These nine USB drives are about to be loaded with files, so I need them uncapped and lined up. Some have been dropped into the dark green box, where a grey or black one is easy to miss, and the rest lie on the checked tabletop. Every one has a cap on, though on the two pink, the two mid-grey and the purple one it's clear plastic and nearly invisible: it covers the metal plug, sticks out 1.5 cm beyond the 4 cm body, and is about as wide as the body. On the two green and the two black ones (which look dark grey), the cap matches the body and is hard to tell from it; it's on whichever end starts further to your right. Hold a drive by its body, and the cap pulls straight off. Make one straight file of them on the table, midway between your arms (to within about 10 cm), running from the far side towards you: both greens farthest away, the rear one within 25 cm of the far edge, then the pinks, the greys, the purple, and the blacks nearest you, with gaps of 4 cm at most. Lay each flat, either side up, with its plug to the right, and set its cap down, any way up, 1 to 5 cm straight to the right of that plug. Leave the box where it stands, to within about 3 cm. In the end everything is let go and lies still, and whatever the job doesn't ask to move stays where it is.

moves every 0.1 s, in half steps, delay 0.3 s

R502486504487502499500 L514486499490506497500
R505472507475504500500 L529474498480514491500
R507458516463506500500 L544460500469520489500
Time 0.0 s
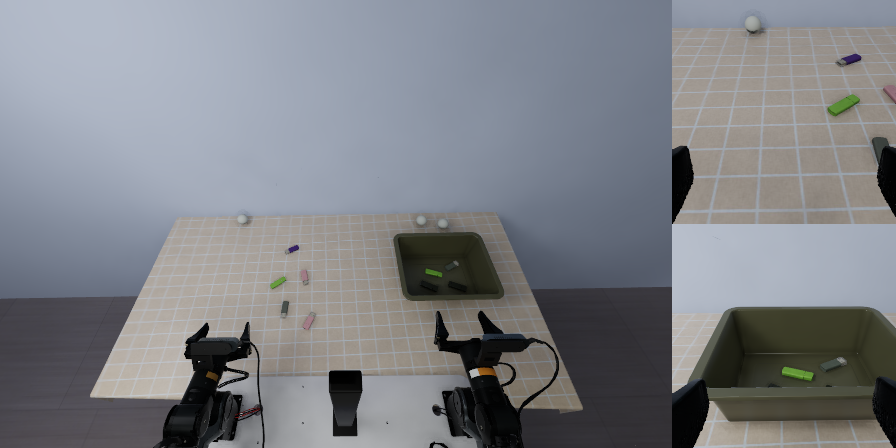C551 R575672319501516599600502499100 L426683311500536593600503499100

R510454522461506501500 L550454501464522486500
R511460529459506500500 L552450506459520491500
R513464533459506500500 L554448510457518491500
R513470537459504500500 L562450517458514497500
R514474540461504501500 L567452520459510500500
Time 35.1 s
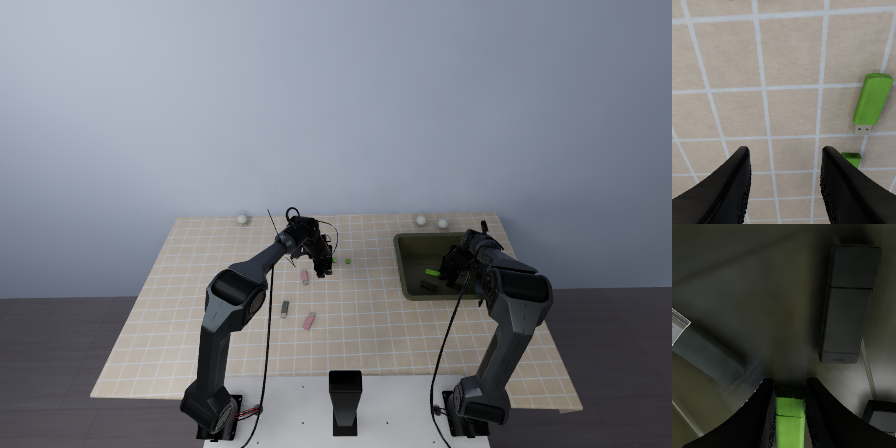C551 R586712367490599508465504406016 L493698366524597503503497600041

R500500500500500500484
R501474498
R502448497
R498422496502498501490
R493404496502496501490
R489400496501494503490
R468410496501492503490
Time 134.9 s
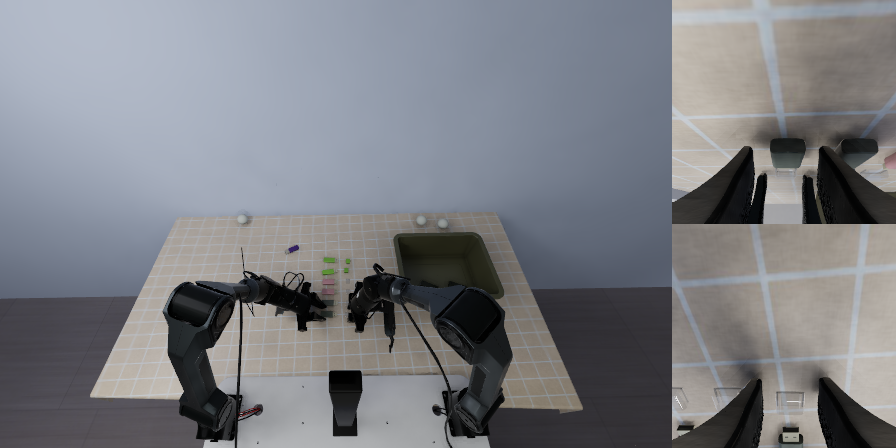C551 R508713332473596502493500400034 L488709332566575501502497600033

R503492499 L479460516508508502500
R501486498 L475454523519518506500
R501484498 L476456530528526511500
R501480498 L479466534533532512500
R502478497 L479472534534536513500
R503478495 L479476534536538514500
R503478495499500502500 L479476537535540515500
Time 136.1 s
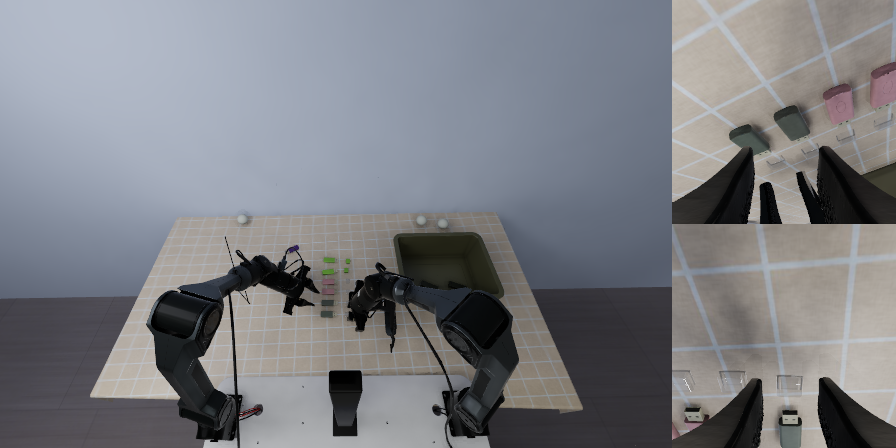C551 R508709332472596503493501400034 L480700341556583504540468586033

R505472491 L477488540531542518500
R505472491498500503500 L477492540529542519500
R505470491 L479494541529542519500
R505470491498500503500 L479496541527542518500
R506472490 L478496543527542518500
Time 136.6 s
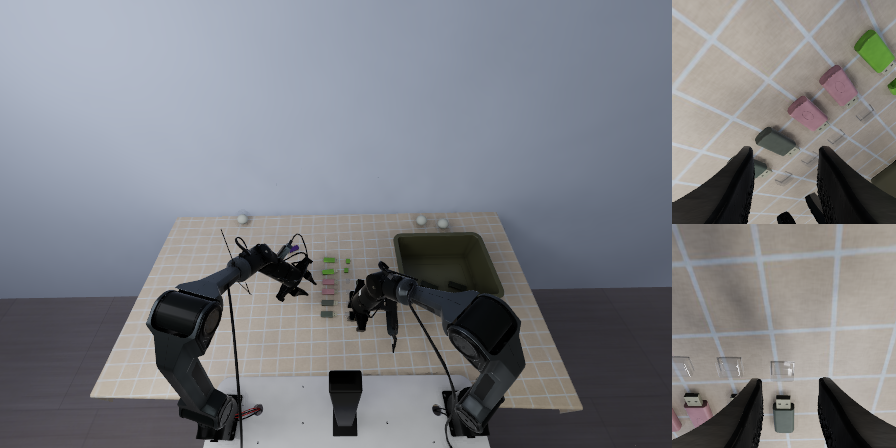C551 R508705331471596502494501400034 L476697347549587508564458564033

R506472490495500504500 L478496543526544519500
R504472489 L478496543526544519500
R502474488 L478496543524544518500
R502476488 L480496544523544520500
R501478487498500503500 L479496545523544520500
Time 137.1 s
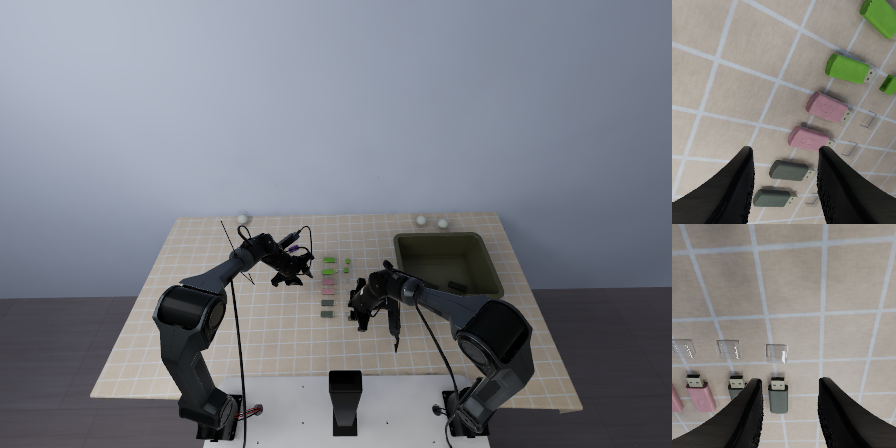C551 R508701329469595502495500400034 L472697354542590510583457536033

R499480486 L479496545523544520500
R498484483 L480498544521546519500
R496484482496498502500 L480498544520546521500
R496484482 L478498543520546521500
R496484482 L477498544520544521500
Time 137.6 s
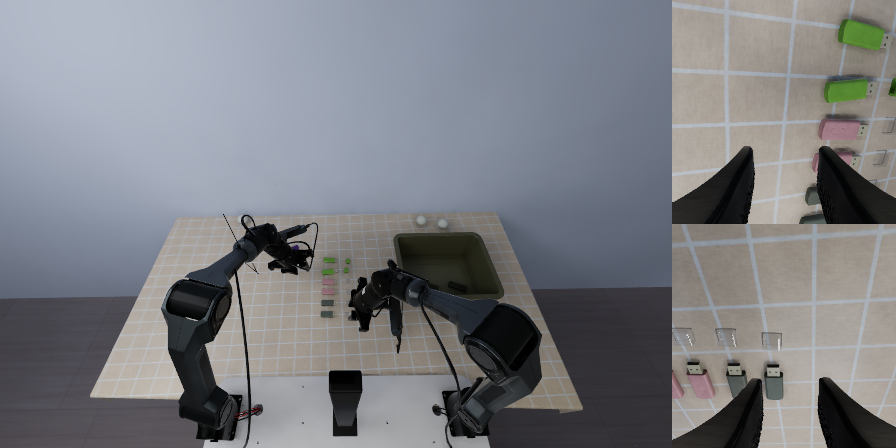C551 R508697328467594502495501400034 L468696362534593511594465503033

R496484482498498503500 L479500545518546522500
R495484481 L479500545518546522500
R496486482 L480500544516546521500
R495486484496500502500 L480500544516546521500
R495492488 L482500545515546522500
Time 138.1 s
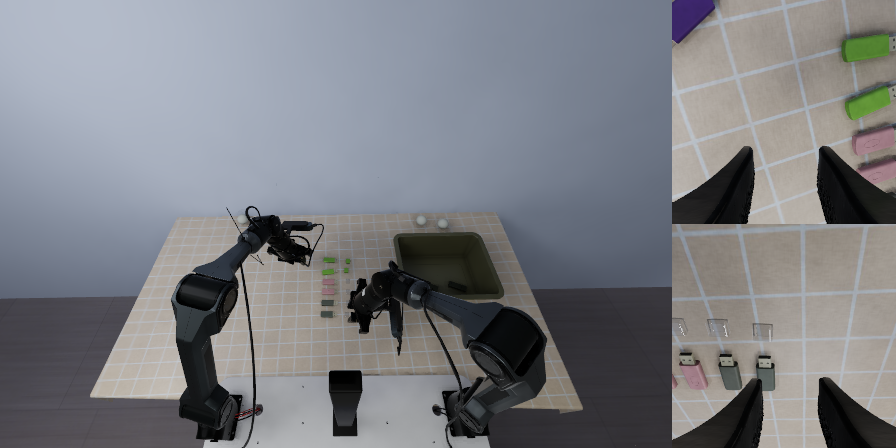C551 R507696326466594501496500400034 L464696370526596513593478471033

R497496489 L482502545515546522500
R496500491496502502500 L482502545514546524500
R496502491 L482504545512546523500
R495502493 L482504543512546523500
R494502494496504502500 L482504543510548522500
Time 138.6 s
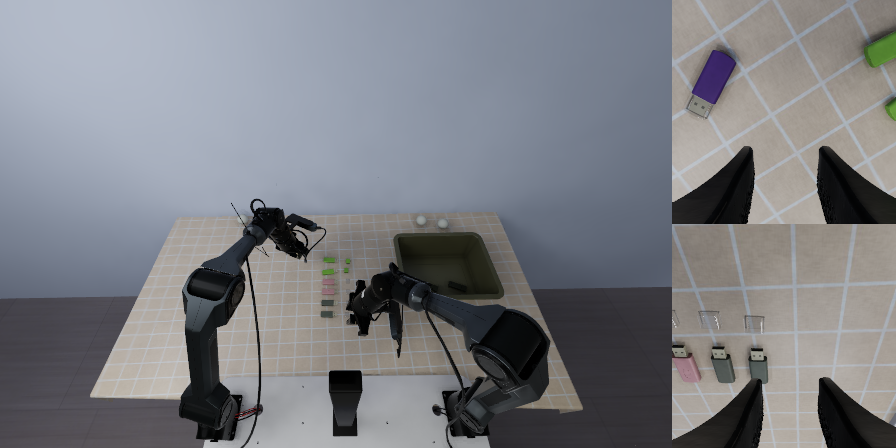C551 R507695324465594501497500400034 L460697378517597514582494443033

R494504499 L482508543510546522500
R494504499 L485508542509542521500
R496506500 L487508534506534517500
R497504498 L491510527505522512500
R497504498 L494510522503514506500
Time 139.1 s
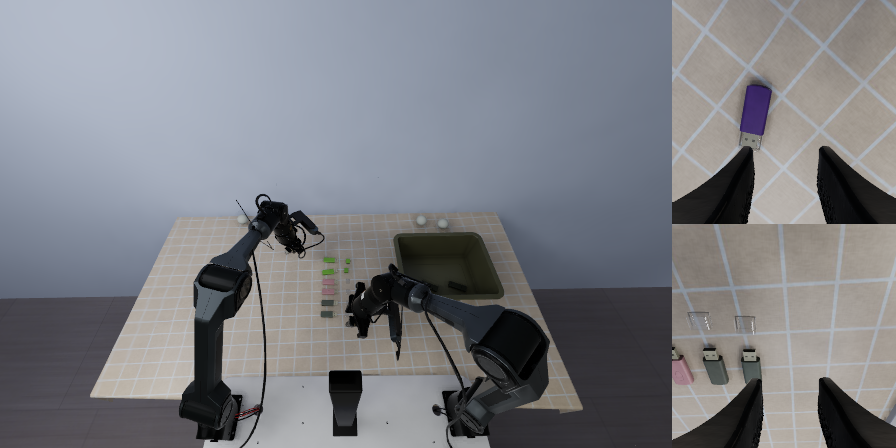C551 R506696323464593499496498400034 L456699386509598516561507421033

R497504498 L495510520504508505500
R497504498 L496510519504506505500
R498502499 L495510520504506505500
R498502499 L495510520504506505500
L495506518503504502500
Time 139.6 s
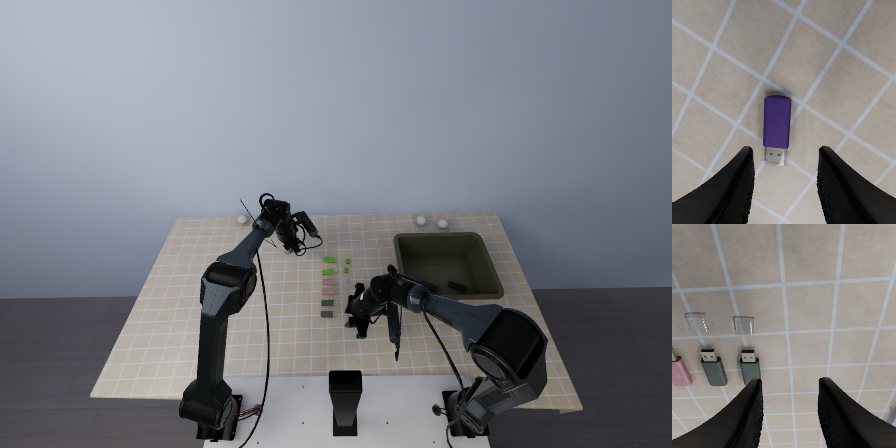C551 R506696323464593499496498400034 L455702390506599515552510415033

L497502514
L498498512
L499496511
L499496511
L499496511
